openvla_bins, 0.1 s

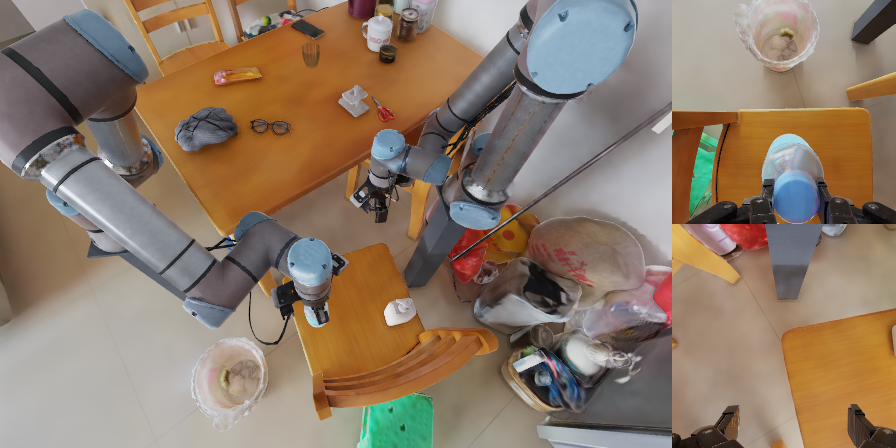R 128 -45 1058, -1 49 87, 12 86 -49, 87. L -50 202 834, -1 46 89, -33 -84 43, 35. Camera 855, 0 -49 -87

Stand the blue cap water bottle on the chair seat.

128 128 128 128 128 128 254 129 141 145 128 128 128 0
